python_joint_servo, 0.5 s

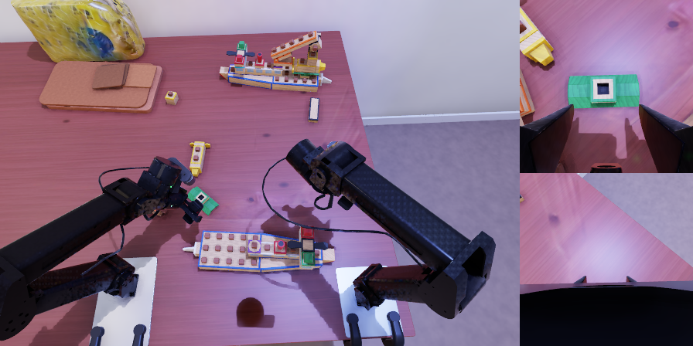R joints 40 79 68 -76 30 83, 231 -218 156, 36 -35 -87, -69 -72 0, 49. L joints -31 66 35 -31 6 8, 219 158 68, 36 -31 -88, -65 -76 0, 62. Camera -110 -43 851, 47 2 -88, 4 -100 0
right.servo_j([0.698, 1.374, 1.187, -1.328, 0.521, 1.453])
right.gripper.move(0.049)
left.servo_j([-0.545, 1.156, 0.604, -0.535, 0.103, 0.148])
left.gripper.move(0.062)

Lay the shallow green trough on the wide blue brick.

left.servo_j([-0.532, 1.167, 0.592, -0.501, 0.108, 0.136])
